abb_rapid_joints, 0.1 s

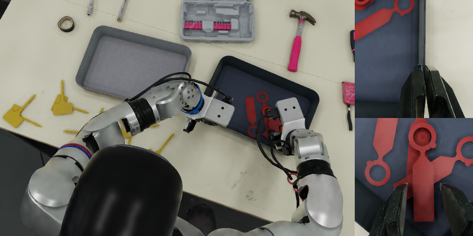R joints -53 -57 63 30 58 36 24, 335 -220 20, 39 26 -88, 53 -85 -2, 35. L joints -60 5 -49 41 9 23 -58, 305 -68 39, 3 -54 -84, -98 13 -12, 3. Camera 15 -63 925, 29 9 -95, 30 -95 0
T_ROB_R: MoveAbsJ [-53.3,-57.3,63.5,29.7,58.3,36.2,23.6], vmax, fine, tool0;
T_ROB_R: g_MoveTo 35.4;
T_ROB_L: MoveAbsJ [-60.4,5.4,-48.6,40.8,9.1,22.7,-58.3], vmax, fine, tool0;
T_ROB_L: g_MoveTo 2.5;

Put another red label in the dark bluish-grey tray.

T_ROB_R: MoveAbsJ [-53.7,-57.8,63.3,28.8,58.4,36.6,23.5], vmax, fine, tool0;
T_ROB_R: g_MoveTo 35.9;
T_ROB_L: g_MoveTo 0.0;
